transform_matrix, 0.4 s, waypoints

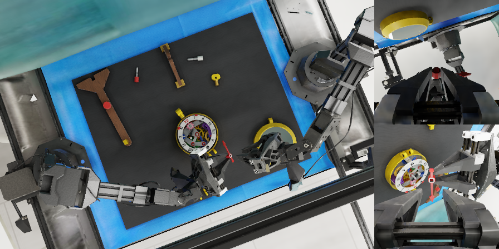R -168 -113 207, 14 74 -66, -32 67 68, 27. L -157 -60 167, 28 -84 -47, 94 13 32, 11. Camera -108 43 1361, 7 -2 -100, -35 -94 0
right matrix: -0.939 -0.316 0.136 -0.168 -0.118 0.666 0.737 -0.113 -0.323 0.676 -0.662 0.207; gripper: 0.027
left matrix: 0.205 0.939 0.277 -0.157 0.533 0.130 -0.836 -0.060 -0.821 0.319 -0.474 0.167; gripper: 0.011

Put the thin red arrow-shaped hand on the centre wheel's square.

right matrix: -0.940 -0.314 0.135 -0.163 -0.117 0.667 0.736 -0.079 -0.321 0.676 -0.663 0.177; gripper: 0.028
left gripper: 0.000
